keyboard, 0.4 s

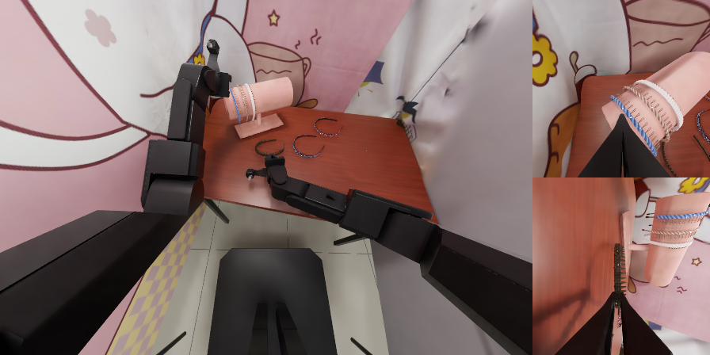R 22 476 372, -12 30 95, -4 -95 30, 8. L -151 309 560, 19 59 78, 97 1 -24, 0. Base. Camera 523, 0 87 50, 100 0 0

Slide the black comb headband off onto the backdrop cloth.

R> a7 f2 s6 q1 x8 L> d1
